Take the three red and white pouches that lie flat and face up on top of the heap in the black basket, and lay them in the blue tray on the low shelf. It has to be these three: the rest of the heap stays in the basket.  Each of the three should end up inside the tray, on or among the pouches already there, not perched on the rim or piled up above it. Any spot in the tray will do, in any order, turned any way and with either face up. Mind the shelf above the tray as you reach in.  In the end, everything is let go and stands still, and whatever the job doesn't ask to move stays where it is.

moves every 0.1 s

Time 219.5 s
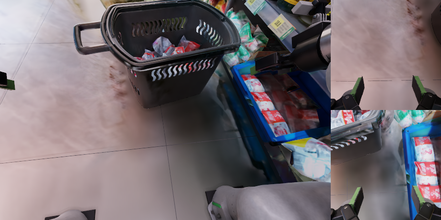C559 R582575337493587549599503510088e585533186 L401577312495588548599498514088e438533166

R492492506496505499500
R483483512492510498500
R473481519487516497500
R466481526483519496500
R463485531482521497500
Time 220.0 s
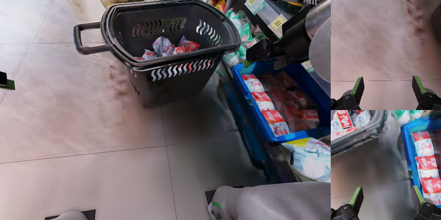C559 R575571340502591541600500496088e581526194 L401577312495588548599498514088e438533166

R463488535482523498500
R464489536483524499500
R463488536484525500500
R473490527488518501500
R472490527490518502500
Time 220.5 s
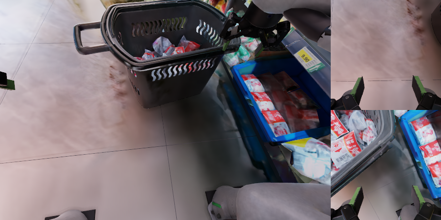C559 R562569350513597522595494470088e573512217 L401577312495588548599498514088e438533166

R470490526490520502500
R475490520493517502500
R470491523493518501500
R467492526492520501500
R473493521493517501500
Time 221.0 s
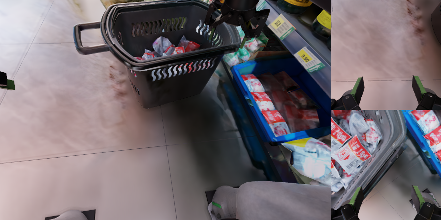C559 R553567357515598512588492453088e571508232 L401577312495588548599498514088e438533166

R471495526493518500500
R470497529493520500500
R476496525494517499500
R474497528494518499500
R472498530494520499500
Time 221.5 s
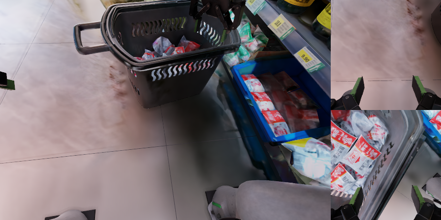C559 R541568365515599500575488434088e570507252 L401577312495588548599498514088e438533166

R476497526495518499500
R472499529494519499500
R469500530494520499500
R473500526495517498500
R469504528495518499500
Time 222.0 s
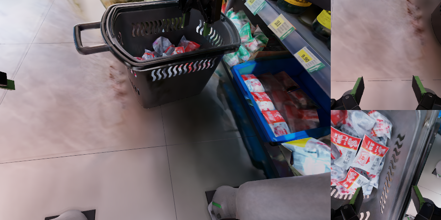C559 R531570373514598490558483420088e570511272 L401577312495588548599498514088e438533166

R467507529495520499500
R472505524496517499500
R470510524496518499500
R469515523496520499500
R474513519497518499500
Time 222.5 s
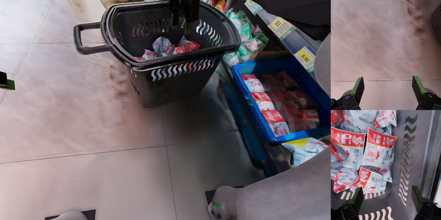C559 R521574380511598482540479411088e567519288 L401577312495588548599498514088e438533166

R473519518497518499500
R474523517497519499500
R477522514497518499500
R475525512497518499500
R473528512497519500500
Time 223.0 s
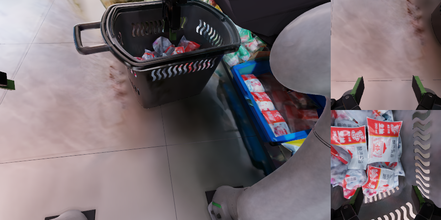C559 R511585386507597476518475405088e563528299 L401577312495588548599498514088e438533166

R473526510497518501500
R470529511497519502500
R470530511498519503500
R471529510498519503500
R478520507498514502500
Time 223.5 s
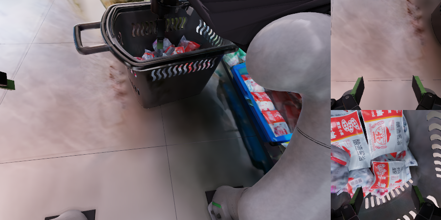C559 R502598389502596472498472404088e560535305 L401577312495588548599498514088e438533166

R483517505499511502500
R486514505499509502500
R487513504500508502500
R489512502499507502500
R490511501499506501500
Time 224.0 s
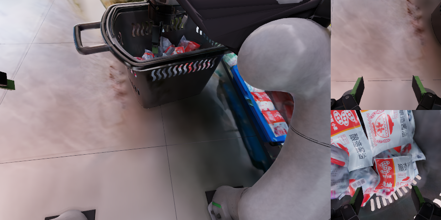C559 R499604391498596471491471405088e559538307 L401577312495588548599498514088e438533166

R492510500499505501500
R492509500500505501500
R492508500500505501500
R492508499500505501500
R493506498499505501500
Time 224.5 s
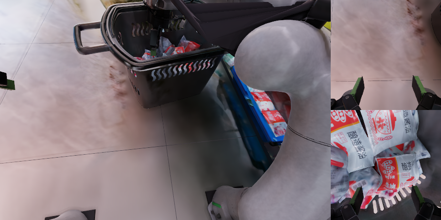C559 R497608391497596471488471405088e558539308 L401577312495588548599498514088e438533166

R494504498499504501500
R495502498499503501500
R496500499500503501500
R495499499500503501500
R495499499
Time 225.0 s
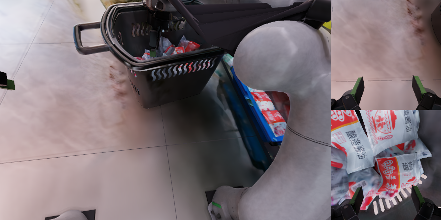C559 R497609392497596471486471405088e558539308 L401577312495588548599498514088e438533166

R496499498
R497499498
R499499498
R500498498
R501498499
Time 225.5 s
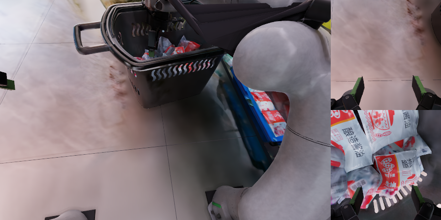C559 R496609391495595471485470406088e558539308 L401577312495588548599498514088e438533166

R501498499
R501498499
R501498499
R501498499
R501498499
R501499499
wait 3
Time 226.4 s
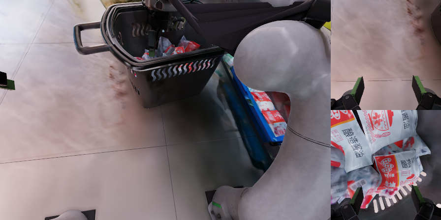C559 R496609391496596471485471406088e558539308 L401577312495588548599498514088e438533166

hold
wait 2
R499512492498500501500
R497524483496500501500
R498532478494500501500
R500531482496500501500
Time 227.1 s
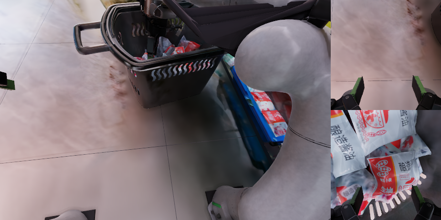C559 R494616387495594467485467407088e558538307 L401577312495588548599498514088e438533166

R502527488
R503518492
R503511493
R502504492
R501500491
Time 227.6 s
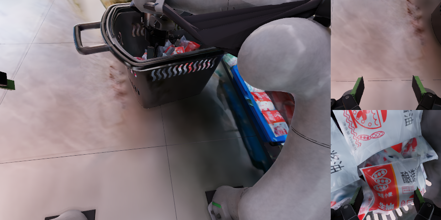C559 R494623384495594466484466407088e559537307 L401577312495588548599498514088e438533166

R500498486
R499497483
R498497474
R497497466
R503498468499494500500
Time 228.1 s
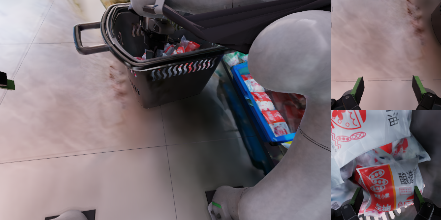C559 R493623379494594466484466407088e560532303 L401577312495588548599498514088e438533166

R509499473499488500500
R509500482499489500500
R507500488499491501500
R505500490499493500500
R503499490499494500500
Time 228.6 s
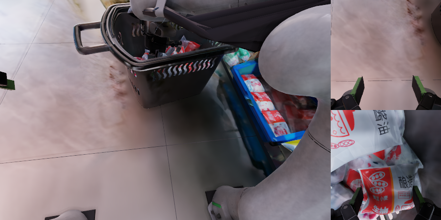C559 R495623374496594467489466406088e561529299 L401577312495588548599498514088e438533166

R503494491498494500500
R503488491497495500500
R503479490496495500500
R503470489495495500500
R502461485493495501500
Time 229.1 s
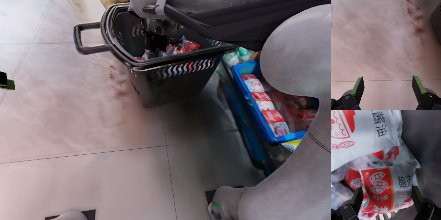C559 R496621374497594466490466406088e561528299 L401577312495588548599498514088e438533166

R500456481491495501500
R499454478489495501491
R498454476487495502491
R497458475486496502479
R496463474485496502487
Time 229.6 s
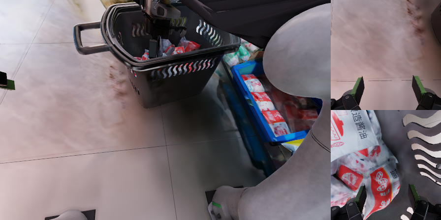C559 R496605369497590457491457410072e561527298 L401577312495588548599498514088e438533166

R496481480489496502482
R495498484492497501494
R494513491495497501495
R495521493495497501500
R494523496496498502500
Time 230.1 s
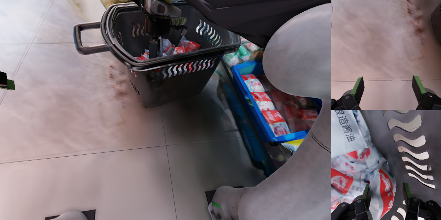C559 R497605365497588452491452413060e561527298 L401577312495588548599498514088e438533166

R494522499497498502500
R494515501498498502460
R494508502498497502460
R495502504499497502460
R495500504498497502460
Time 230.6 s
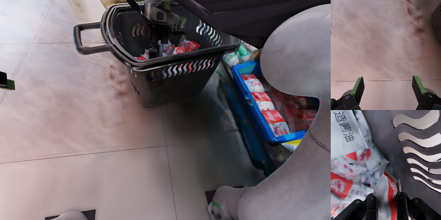C559 R496609364497587451491451413026e561528299 L401577312495588548599498514088e438533166

R496495506499497502473
R496490508498497502475
R496474513498497502476
R496459517498497502476
R496463516499497502490
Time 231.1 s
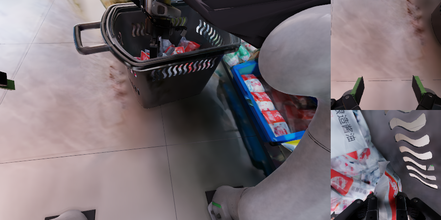C559 R497605365497587450492450414025e561529299 L401577312495588548599498514088e438533166

R495474514499498502490
R495488510
R495496507
R495498506
R495497506
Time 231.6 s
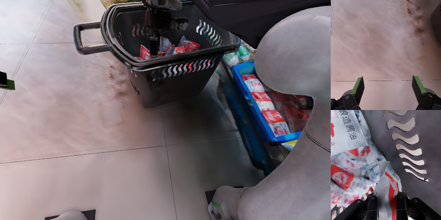C559 R497600366497586450493450414025e560530301 L401577312495588548599498514088e438533166

R495495508
R496493509
R498491509
R500490507
R501492504
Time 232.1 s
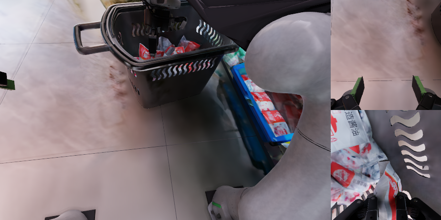C559 R495599369496586449494449414025e559533303 L401577312495588548599498514088e438533166

R501496501
hold
R502502498
R502502498
R502502498
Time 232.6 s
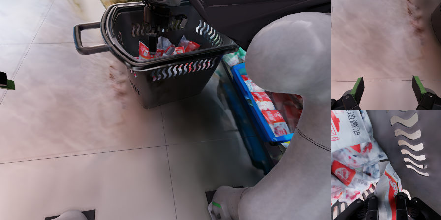C559 R495598369497586450494450414025e559533303 L401577312495588548599498514088e438533166

R501502498
R501502498
hold
hold
hold
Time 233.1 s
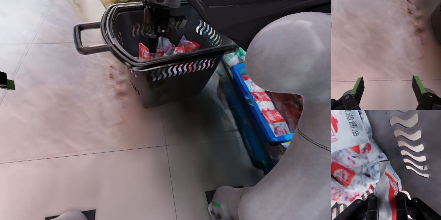C559 R495599368497586449494449414025e559533303 L401577312495588548599498514088e438533166

hold
hold
hold
hold
hold
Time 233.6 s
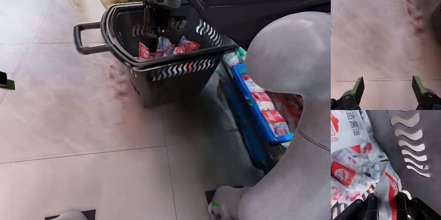C559 R495599369496586449494449414025e559533303 L401577312495588548599498514088e438533166

R501498499
R501498499
hold
hold
hold
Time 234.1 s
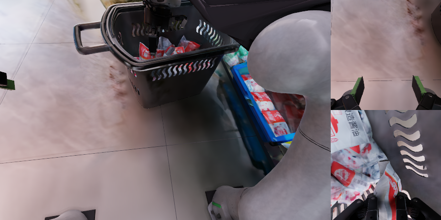C559 R496598368497586450494450414025e559532302 L401577312495588548599498514088e438533166

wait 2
R504482504502498500490
R508464507504495500490
R518444513508490501490
R527431517512485501490
R534427518514481502490
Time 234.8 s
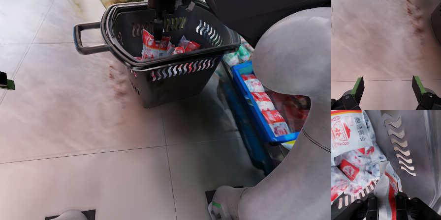C559 R501584372500590457500457410024e560530300 L401577312495588548599498514088e438533166

R538428516513479502490
R542431511511479502490
R545435507509479503490
R549440501506479503490
R552444496504478502490
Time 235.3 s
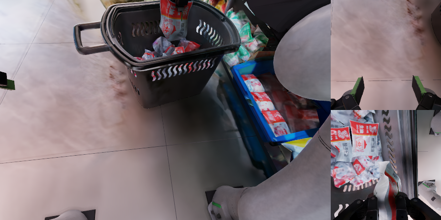C559 R517558374506596472523471407024e563524294 L401577312495588548599498514088e438533166

R551456490501480500490
R547466487500481500490
R542475485498483499490
R543486482497483498490
R545494478495483497490
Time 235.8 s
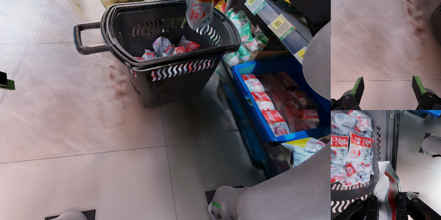C559 R532546368511596474541472414024e567519288 L401577312495588548599498514088e438533166

R546499476494483496490
R548504472494483495490
R548508470494484494490
R548510470494484494490
R547514471495484495490
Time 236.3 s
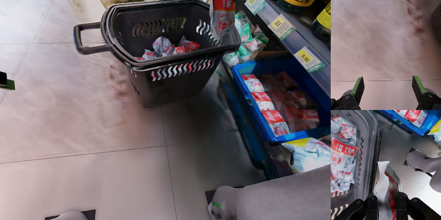C559 R546546360520593470553464423024e570513278 L401577312495588548599498514088e438533166

R546518473495484495490
R545519474495484495490
R545522474496484495490
R544523475496484496490
R543523476496485496490
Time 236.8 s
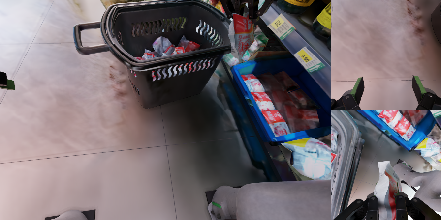C559 R561555350533589468562454436024e572508262 L401577312495588548599498514088e438533166

R543523476497485496490
R543524478497484496490
R541523479497484497490
R541524479497484497490
R540524480498484497490
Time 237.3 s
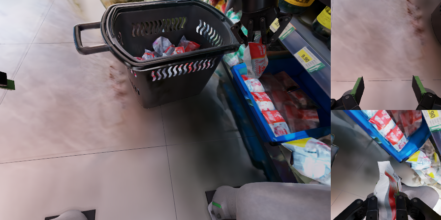C559 R575566341542585469568448448024e572507248 L401577312495588548599498514088e438533166

R539524482498484496490
R538524482498484496490
R537524483498484496490
R536523484498485496490
R536523485498485496490
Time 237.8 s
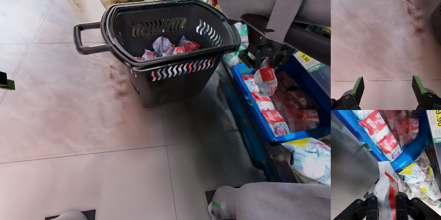C559 R588579334551581473571442460024e573507237 L401577312495588548599498514088e438533166

R536523486498484496490
R535523487498484496490
R534522487498484496490
R534521488498484496490
R533520489499484496490
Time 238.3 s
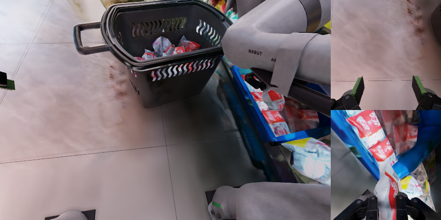C559 R600592328560577478572436472024e573508228 L401577312495588548599498514088e438533166

R534519491499484496490
R535518491499484495490
R535517492499484495490
R537515494499484495490
R538514495499484495490
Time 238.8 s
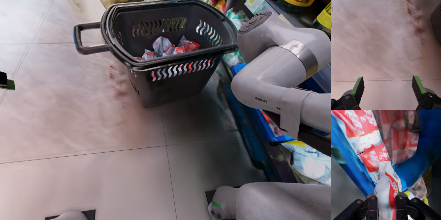C559 R613605322568572486570431484024e574510221 L401577312495588548599498514088e438533166

R539512496499484496490
R541511497499485496490
R542510498499485496490
R542508499499486495490
R543509498498488495490
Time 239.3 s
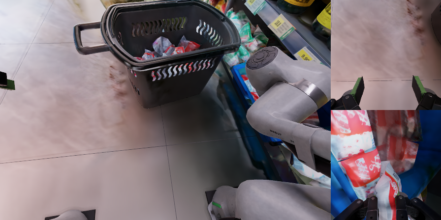C559 R627614320573568497568427495024e573512217 L401577312495588548599498514088e438533166

R544514497498490497490
R546514496497492497490
R539510497497495497490
R531507499497498497490
R523502501497500497518
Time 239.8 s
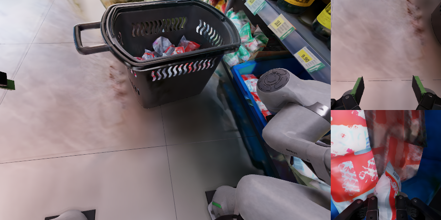C559 R637621319574567505567426501024e572512217 L401577312495588548599498514088e438533166

R519499502497501498518
R517496503498502498518
R515495504498502498510
R511498504
R510498505
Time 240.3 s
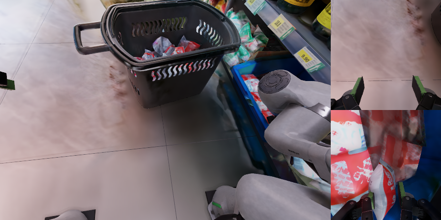C559 R639621318575566504566425501042e572511219 L401577312495588548599498514088e438533166

R510498505
R508498505
R506498505
R503499504
R501498503
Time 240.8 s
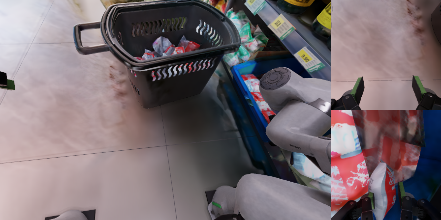C559 R642621319575566501566425502042e573510222 L401577312495588548599498514088e438533166

R491491502
R481485501
R471477500e502512465
R461470499e502516457
R456464498503498501500
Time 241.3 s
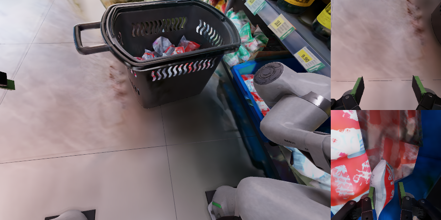C559 R638619320576564499564424502042e575510222 L401577312495588548599498514088e438533166

R453462496503497502500
R465470494502497502500
R476480492502497502500
R485490491501497503500
R488497491500498503500
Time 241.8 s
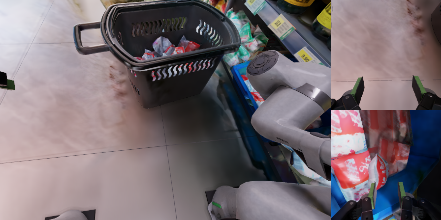C559 R630609321578563501563422501042e575513214 L401577312495588548599498514088e438533166

R488499491500498503500
R488499491500498504500
R490498493501498503500
R493495495502498502500
R496494497503498501500
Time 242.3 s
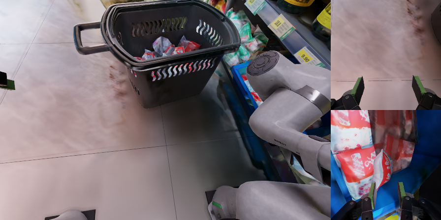C559 R627610319576565500565424503042e575514211 L401577312495588548599498514088e438533166

R498494499503499500500
R499496501
R499499502
R500501503
R500502503
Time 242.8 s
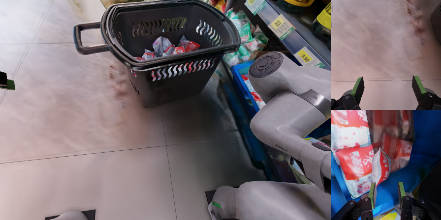C559 R627609318576565503565424502042e575516207 L401577312495588548599498514088e438533166

R500502503
R500502503
R500502503
R500502502
R501502502
R501502502
R501502502
R501502502
R501501502
R501500502
R501499502
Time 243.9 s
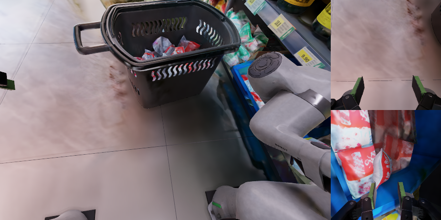C559 R626609318576565502565424503042e575515208 L401577312495588548599498514088e438533166

R501499502
hold
hold
hold
hold
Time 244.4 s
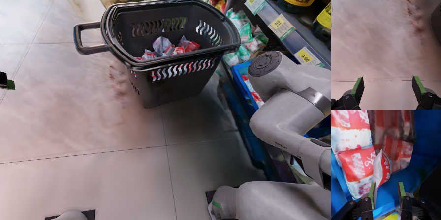C559 R626609319576565502565424502042e575515209 L401577312495588548599498514088e438533166

hold
R487495499500502501500
R473490499500504502500
R469488498500504501500
R461489500500505502500
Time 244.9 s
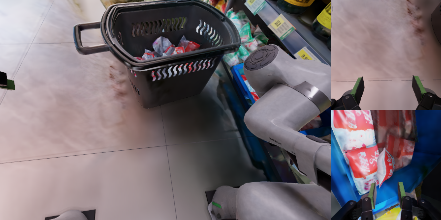C559 R622608319574567501567426499042e575515209 L401577312495588548599498514088e438533166

R456493500500508503500
R454495500500509503500
R450486505500513505528
R446477509500516507528
R450459515500518508526
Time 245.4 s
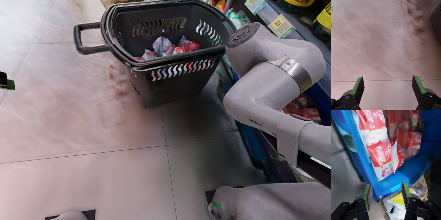C559 R603602320569572492571431487064e575513214 L401577312495588548599498514088e438533166

R455446520500518509512
R462438524500518509500
R466436526501518509500
R467438529501519508500
R466442532500520508500
